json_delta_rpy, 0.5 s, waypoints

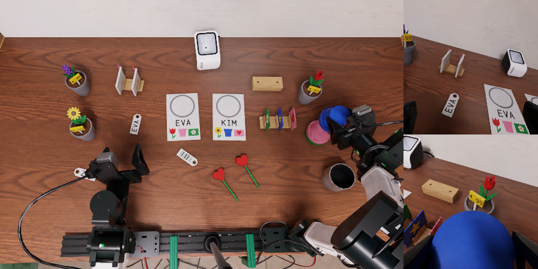R 345 -387 174, 89 28 -35, 34 -93 13, 65. L 247 242 188, 99 -2 -15, 2 -97 26, 92. Camera 32 51 926, 33 -3 -94, -2 -100 3

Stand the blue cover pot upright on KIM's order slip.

{"right": {"position": {"x": -0.6, "y": 48.6, "z": 25.8}, "rotation": {"roll": 17.0, "pitch": 6.9, "yaw": 2.5}, "grip": 0.26}, "left": {"position": {"x": 6.7, "y": -53.0, "z": 32.8}, "rotation": {"roll": -17.3, "pitch": -1.4, "yaw": -10.5}}}
